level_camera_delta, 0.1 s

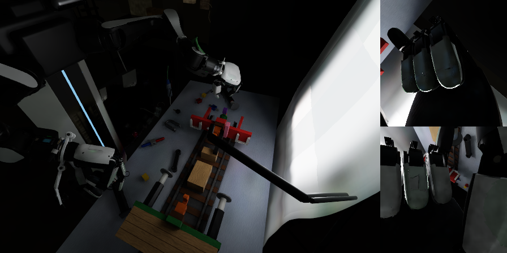R -232 490 214, 8 100 -1, -97 8 -24, 35, tips 39 98 68, 40 38 74, 23 74 8, 39 72 -5, 53 72 -17. L 155 491 663, 9 96 -26, 98 -4 18, 38, tips 30 -104 72, 31 -40 76, 20 -74 9, 32 -73 -5, 47 -73 -20. Camera 679, 0 73 68, 100 0 0

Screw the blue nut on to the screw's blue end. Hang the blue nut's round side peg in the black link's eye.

R505509529501488502506t500500500i500500500m500500500r500500500 L494513539500487501506t500501500i500499500l500500500
